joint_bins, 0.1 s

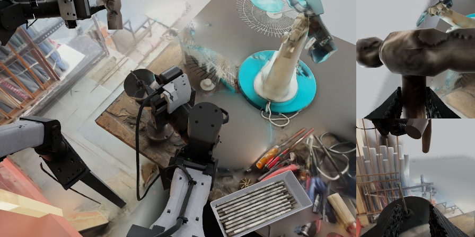R joints 32 89 38 51 -52 0, 266 93 359, 11 99 -1, 99 -11 -1, 30. L joints 36 54 53 -22 53 74, 301 283 446, 92 -32 -24, -37 -47 -80, 25. Camera 84 -183 822, 31 33 -89, 73 -69 0

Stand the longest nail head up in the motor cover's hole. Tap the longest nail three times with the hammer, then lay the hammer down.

118 121 124 126 118 130 81 127 136 130 117 117 121 0
